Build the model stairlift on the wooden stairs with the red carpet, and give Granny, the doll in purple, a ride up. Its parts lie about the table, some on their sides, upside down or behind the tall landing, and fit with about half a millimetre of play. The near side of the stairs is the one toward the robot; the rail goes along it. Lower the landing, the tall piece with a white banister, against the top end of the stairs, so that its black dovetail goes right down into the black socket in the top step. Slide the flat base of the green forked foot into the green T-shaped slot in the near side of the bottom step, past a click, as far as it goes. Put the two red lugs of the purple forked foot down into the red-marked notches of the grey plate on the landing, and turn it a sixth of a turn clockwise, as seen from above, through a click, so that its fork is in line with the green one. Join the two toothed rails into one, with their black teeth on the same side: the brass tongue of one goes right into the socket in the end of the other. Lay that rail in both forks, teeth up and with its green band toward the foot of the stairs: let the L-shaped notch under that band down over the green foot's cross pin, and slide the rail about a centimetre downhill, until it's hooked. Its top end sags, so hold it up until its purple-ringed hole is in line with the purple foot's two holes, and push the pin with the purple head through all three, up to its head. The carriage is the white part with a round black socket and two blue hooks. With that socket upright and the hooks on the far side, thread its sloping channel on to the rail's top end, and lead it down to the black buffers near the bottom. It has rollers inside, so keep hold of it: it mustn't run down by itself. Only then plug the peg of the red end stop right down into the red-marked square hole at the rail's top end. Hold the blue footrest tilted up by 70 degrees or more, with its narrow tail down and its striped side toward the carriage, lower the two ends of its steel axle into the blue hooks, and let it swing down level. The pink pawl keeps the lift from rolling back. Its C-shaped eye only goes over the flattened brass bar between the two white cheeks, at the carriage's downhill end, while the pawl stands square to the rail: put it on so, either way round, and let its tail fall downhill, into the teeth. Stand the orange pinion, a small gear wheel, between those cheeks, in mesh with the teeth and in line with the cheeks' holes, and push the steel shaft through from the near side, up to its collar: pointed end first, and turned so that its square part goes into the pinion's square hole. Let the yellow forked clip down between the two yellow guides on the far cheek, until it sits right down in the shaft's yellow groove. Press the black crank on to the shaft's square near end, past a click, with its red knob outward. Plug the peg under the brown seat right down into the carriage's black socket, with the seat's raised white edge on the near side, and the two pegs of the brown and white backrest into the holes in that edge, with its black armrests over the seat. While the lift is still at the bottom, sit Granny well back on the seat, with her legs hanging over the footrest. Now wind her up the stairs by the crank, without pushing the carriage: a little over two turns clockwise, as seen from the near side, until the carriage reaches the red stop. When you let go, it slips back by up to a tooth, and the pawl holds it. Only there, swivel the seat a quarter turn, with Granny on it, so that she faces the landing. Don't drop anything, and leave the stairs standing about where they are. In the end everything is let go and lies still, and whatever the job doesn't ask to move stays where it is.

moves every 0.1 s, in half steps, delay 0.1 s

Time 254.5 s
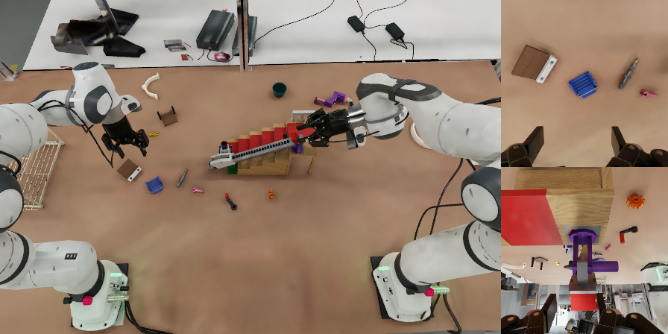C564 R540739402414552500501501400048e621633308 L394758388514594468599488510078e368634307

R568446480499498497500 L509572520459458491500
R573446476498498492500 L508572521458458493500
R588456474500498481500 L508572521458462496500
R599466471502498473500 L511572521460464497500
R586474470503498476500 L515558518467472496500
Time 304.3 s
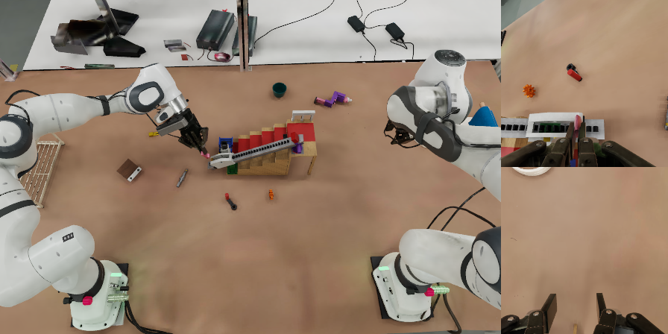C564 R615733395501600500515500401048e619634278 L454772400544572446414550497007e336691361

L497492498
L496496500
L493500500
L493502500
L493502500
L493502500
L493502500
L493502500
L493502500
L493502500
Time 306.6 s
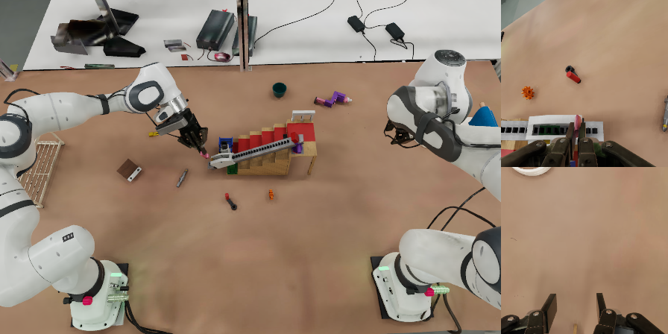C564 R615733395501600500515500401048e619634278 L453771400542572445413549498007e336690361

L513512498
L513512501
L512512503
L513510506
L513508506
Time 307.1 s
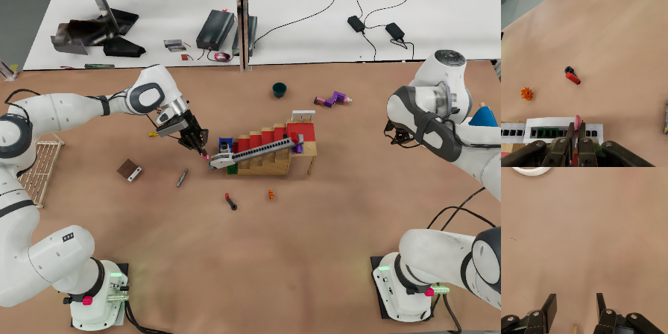C564 R615733395501600500515500401048e619634278 L454772399542572445413549498007e336690361

L513506506
L513506506
L513506506
L512506503
L511506502
L508504502
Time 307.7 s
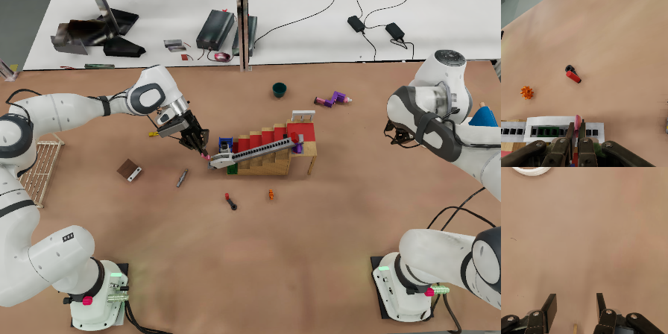C564 R615733395501600500515500401048e619634278 L455773399543573446413549498007e337690361

L504502505
L501500505
L501500505
L500500504
hold
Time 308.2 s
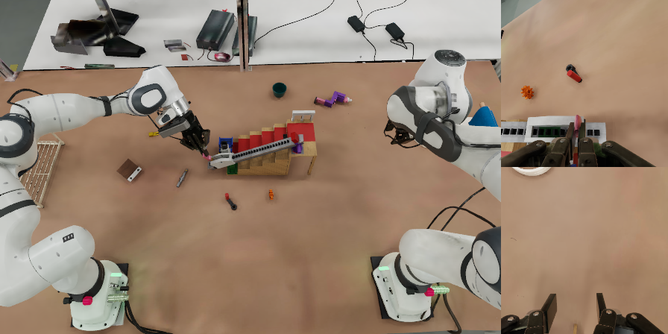C564 R615733395501600500515500401048e619634278 L455773399543573446413549497007e337690361

hold
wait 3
L503504499
L503504499
L503504499
L504506498
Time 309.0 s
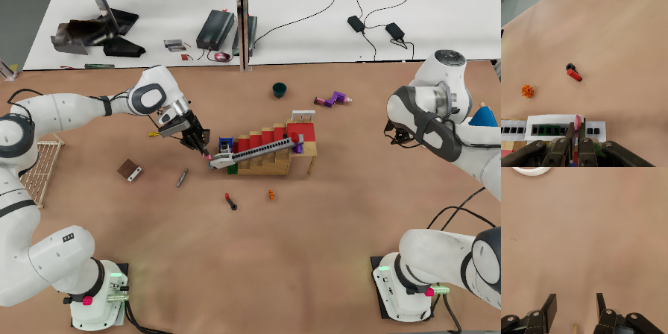C564 R615733395501600500515500401048e619634278 L455773399543573446413549497007e337691361

L502506497
L503504495
L502504492
L502502489
L502502489
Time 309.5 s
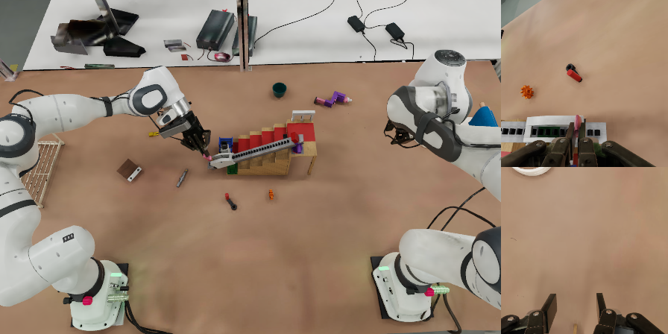C564 R615733395501600500515500401048e619634278 L456774399543572446413549497007e338692362

L500502488
L502504489
L502504489
L502506492
L504508493
L504510498496502500493
L505510503491504499493
L506510506487508499493
L508508507482510499493
L508510507480510497493
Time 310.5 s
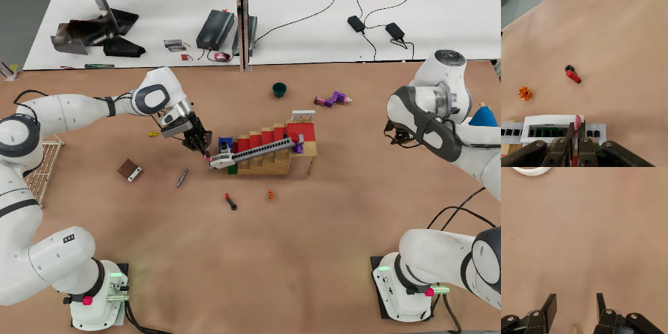C564 R615733395501600500515500401048e619634278 L457775399541571443412548497007e340694363

L507510504479512496493e540550522
L503504502484510495493e528538515
L499500502490506494493
L496496502495504492493
L497496501498504492493
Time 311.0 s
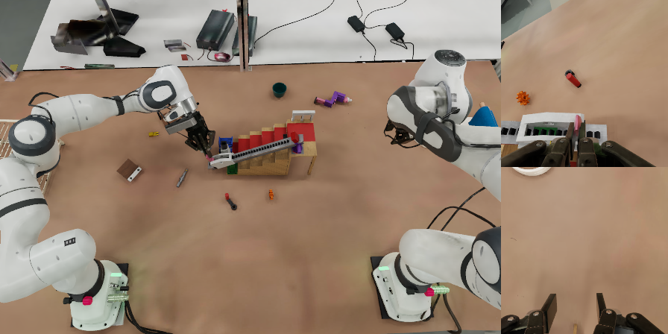C564 R615733395501600500515500401048e619634278 L458777400538566435411546496007e346700366

L498496499500504493493
L498496499500504493493
L498496499499504495493
L498496499
L498496499
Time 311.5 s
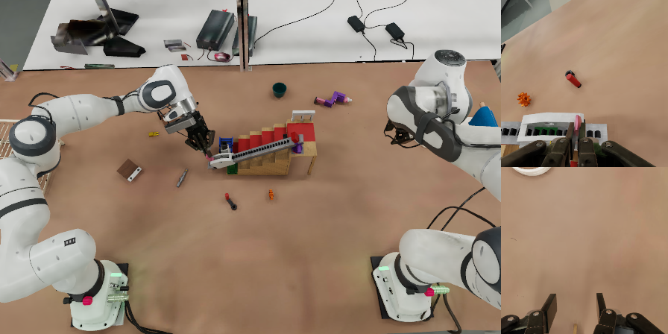C564 R615733395501600500515500401048e619634278 L458777400538565434412548497007e346701366

L499496497
L499496497
L499496497
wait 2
L496502500500500488493
L494506499500502477493
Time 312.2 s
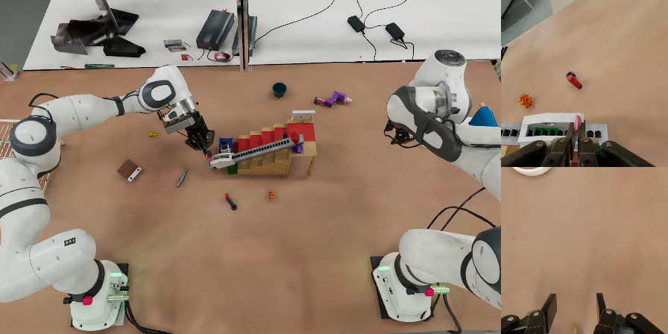C564 R615733395501600500515500401048e619634278 L458777400539564434413550498007e345702366

L493508500499500478493
L493508500499498471493
L494508499499496467493e442564488
L497508498500496472493e449556488
L497506498500494481493
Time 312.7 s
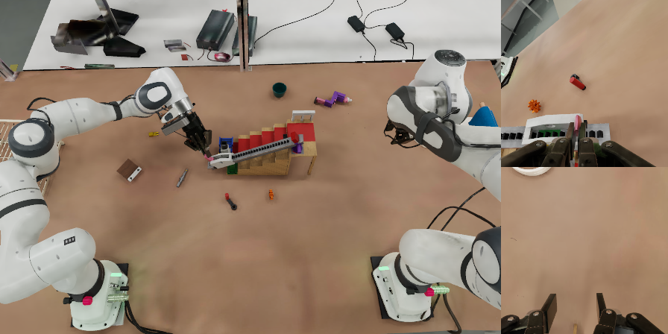C564 R615733395501600500515500401048e619634278 L457777400546557432421561499007e343705366

L498506496502496489493
L499504497505496496493
L499504497507498500493
L499504497507498500493
L498504496507498500493
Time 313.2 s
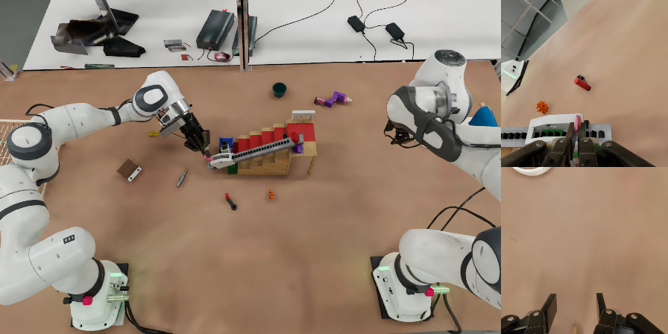C564 R615733395501600500515500401048e619634278 L457778400550554432425566497007e339710365

L498504496
L499504497
L498504499
hold
hold
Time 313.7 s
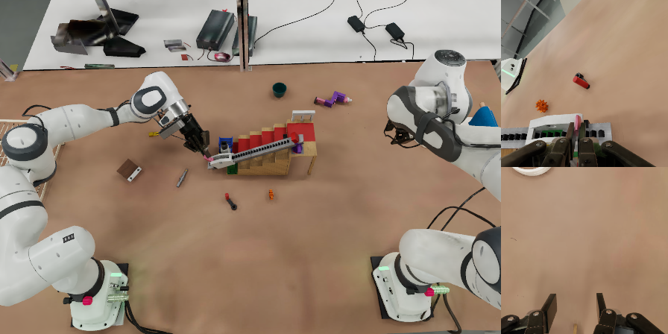C564 R615733395501600500515500401048e619634278 L457778400551555434426567498007e337710364

hold
hold
hold
hold
L500502500499500502518
L500500500500500500518
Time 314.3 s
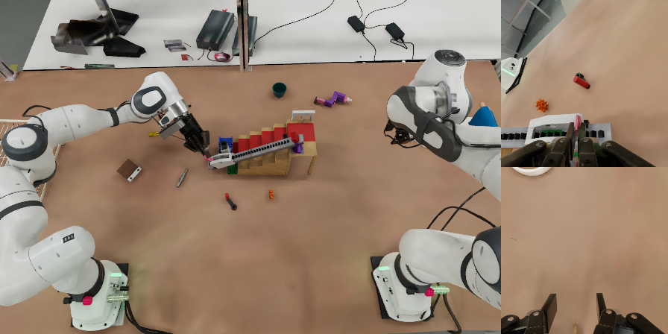C564 R615733395501600500515500401048e619634278 L457778400551555434425567497007e337710364

L500500500500500500518
L500494500498500499509
L497486505
L494480510
L489472519
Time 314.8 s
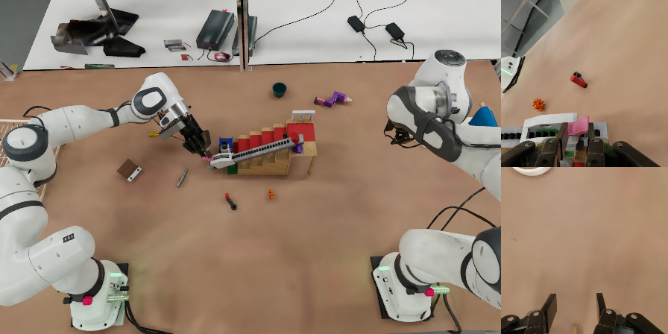C564 R615733395501600500515500401048e619634278 L456779400551556434425566498025e337710364

L484466526
L479458534e503496502
L477452538e504494500
L484458530
L495468520
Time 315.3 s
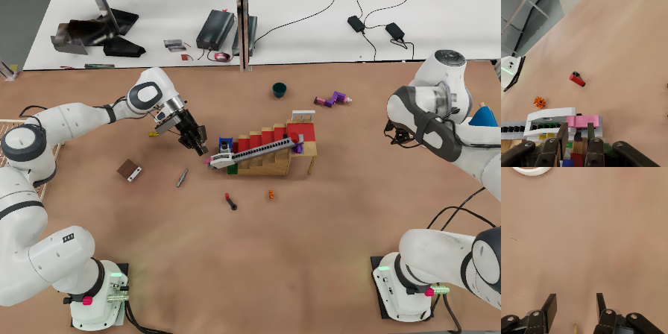C564 R615733395501600500515500401048e619634278 L452776404550556434424565498025e336710364

L504478509
L508482502
L509482501
L509482501
L508484502
L508486502
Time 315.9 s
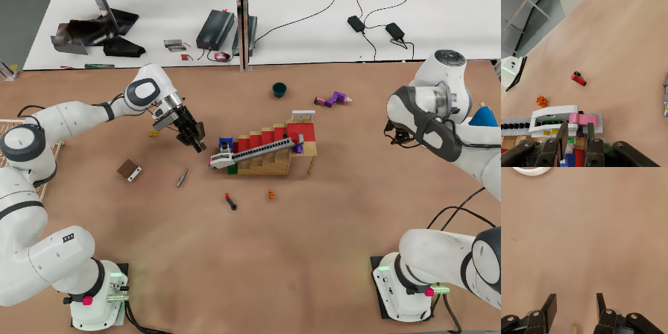C564 R615733395501600500515500401048e619634278 L451774405551556434425566498025e337710364

L506492501
L506494501
L505496499
L505496499
hold
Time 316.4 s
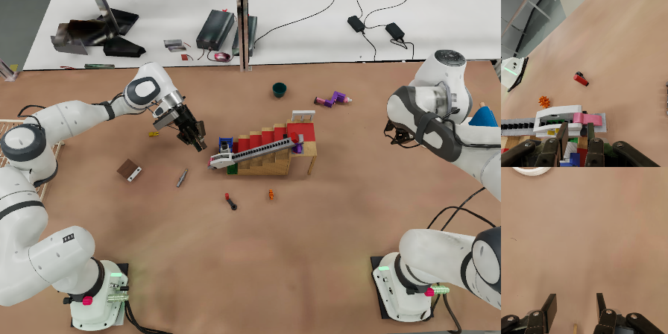C564 R615733395501600500515500401048e619634278 L452773406551555434425566497025e337710364

hold
hold
L497502501
L497504501
L497504501
hold
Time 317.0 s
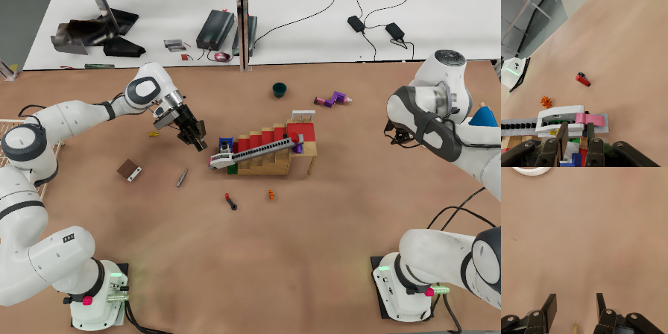C564 R615733395501600500515500401048e619634278 L452772406551555434425566497025e337710364

hold
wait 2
L488490497506502501506
L475480494510502503506
L460484478522502513506
L443494459536504522500
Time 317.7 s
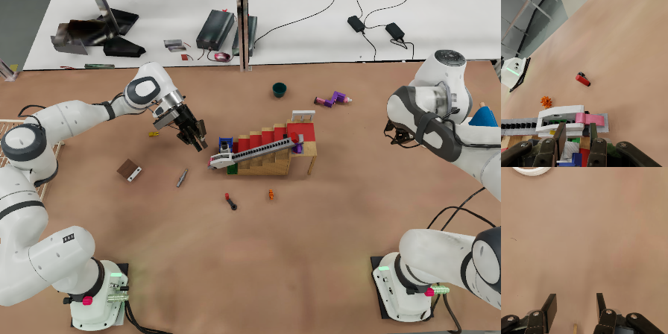C564 R615733395501600500515500401048e619634278 L452772406551555434425567497031e336709364

L433506445547504531500e412418449
L428514438550504537500e411408442
L432518435552504538500
L437520438552502538500
L439524442552502538500
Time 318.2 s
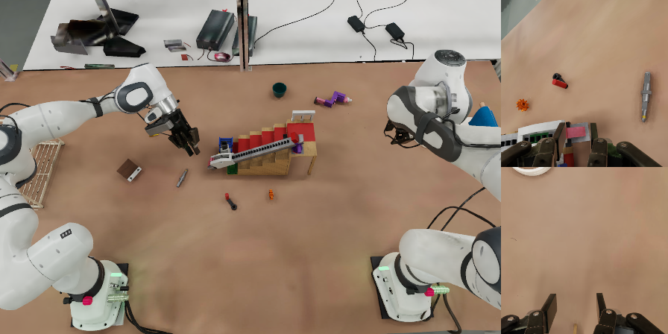C564 R615733395501600500515500401048e619634278 L444772399541574447418555514031e326700358

L439522447552504538500
L436522447553504539500
L434520451553504539500
L431522451553504539500
L428524449553504539500
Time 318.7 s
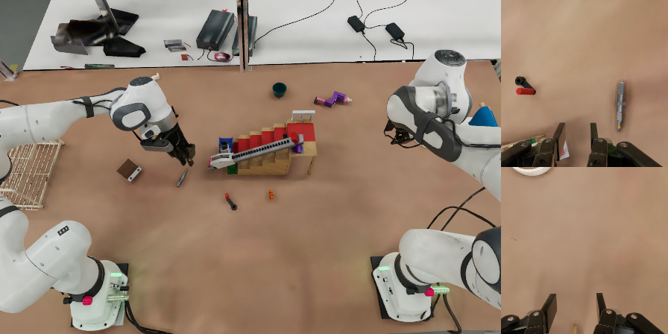C564 R615733395501600500515500401048e619634278 L437776389523593471410531529031e321685350

L429528452552504538500
L431528456546504535500
L437526462540502531500
L449518476530502523500
L461518488523500516500
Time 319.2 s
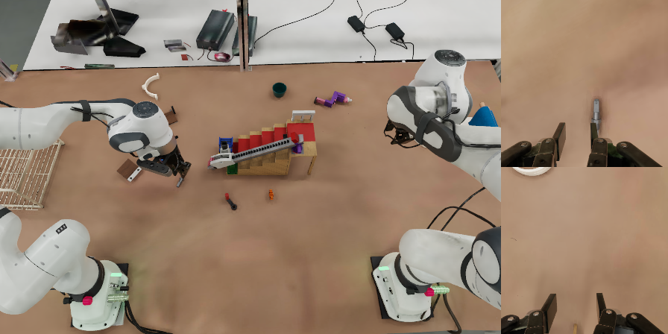C564 R615733395501600500515500401048e619634278 L430780381507599490407510536031e321673343

L469518497520500510500
L475520503516500508500
L477524503513500506500
L480524502511500505500
L483524501511500505500
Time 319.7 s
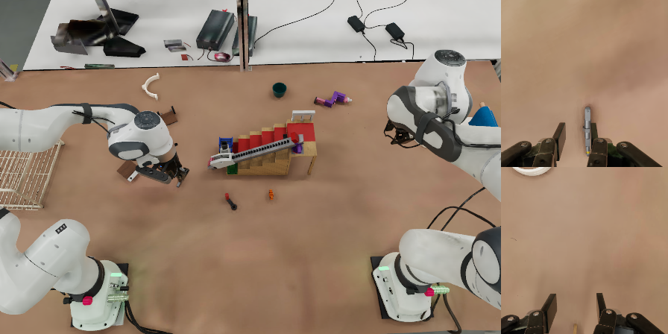C564 R615733395501600500515500401048e619634278 L427784380502600494407504537031e322670342

L486522501513500506500
L490516501513500506500
L492510502511500505500
L493506503511500505500
L492504505512500503500
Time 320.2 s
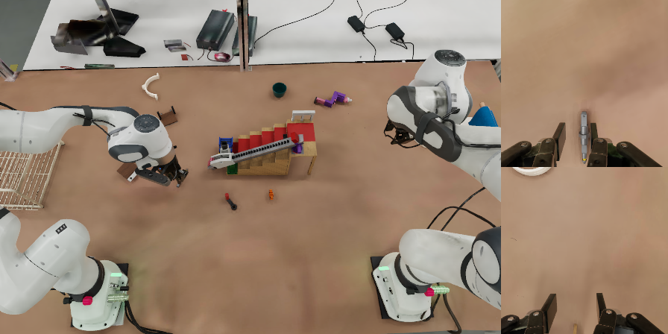C564 R615733395501600500515500401048e619634278 L426786379502600495407504537031e322670342

L492504505512500503500
L493504503511500505500
L490502501510500506500
L489500503509500505500
L491498504507500504500
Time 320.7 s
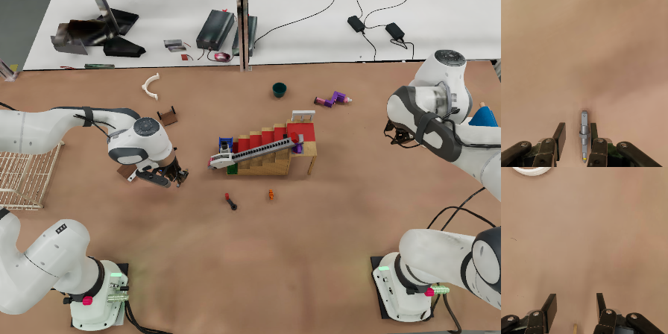C564 R615733395501600500515500401048e619634278 L426787379502600498407503537031e323669341

L494498506
L498498503
hold
L505498499
L505498499
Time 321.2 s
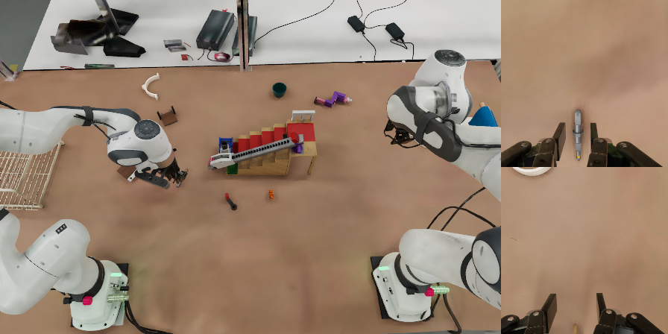C564 R615733395501600500515500401048e619634278 L424787380499600501407499537031e325665340

L505498499
L505498499
L505498499
L505500499
L505500499
L504500498
L504500498
L504500498
L504500498
L504500498
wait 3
L495500504
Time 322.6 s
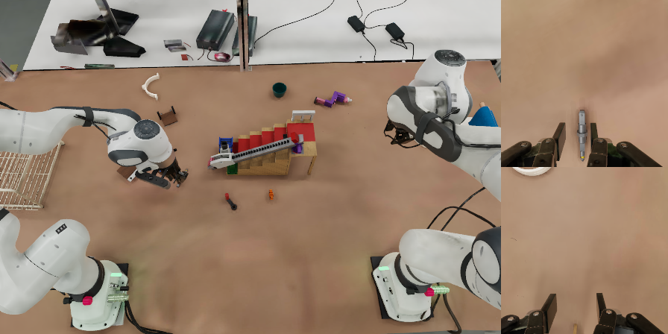C564 R615733395501600500515500401048e619634278 L426786379501600500407501537031e324666340

L495500504
L493500503
L496500502
hold
hold
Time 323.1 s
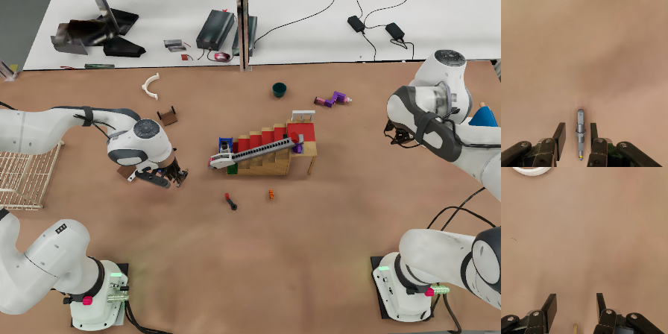C564 R615733395501600500515500401048e619634278 L425786380501600500407500536031e324666340

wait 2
L500516500
L502532501
L503548499
L508554495
L516548496
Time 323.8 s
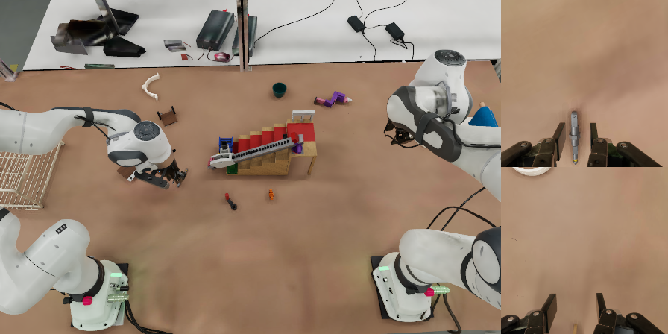C564 R615733395501600500515500401048e619634278 L423791380499600501407499537031e324668342

L518540497
L518532501
L515528502
L514524504
L512524503
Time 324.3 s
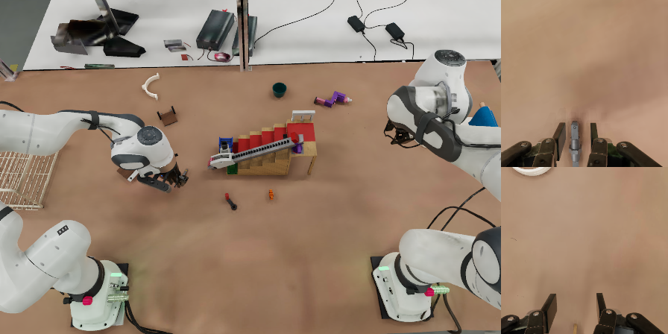C564 R615733395501600500515500401048e619634278 L424796379499600500407499537031e325671345

L512524503
L512520503
L513518501
L513516501
L512512503
